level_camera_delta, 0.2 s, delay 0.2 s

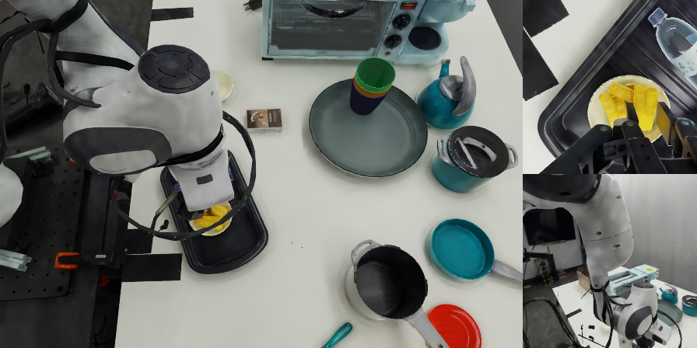R -90 632 254, -1 100 -3, 44 3 90, 25. Camera 692, 1 90 44, 100 -1 0

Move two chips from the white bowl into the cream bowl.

R503510500500500501499
